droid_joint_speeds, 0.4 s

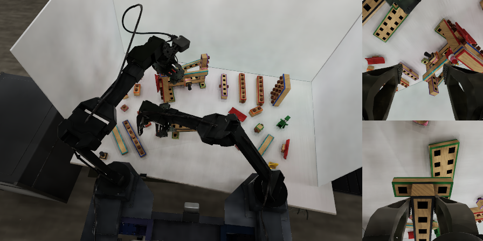R joints 62 44 -26 -21 94 -22, 268 85 126, 15 -47 -87, 99 0 16, 31. L joints -26 -2 -1 -1 77 13, 369 109 346, 25 -12 -96, 62 78 7, 55. Camera -197 31 996, 50 3 -87, 7 -100 1

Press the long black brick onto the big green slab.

[0.01, 0.00, -0.04, -0.12, 0.07, -0.14, 1.00, -0.13, 0.08, -0.12, 0.01, 0.02, 0.03, 0.18]
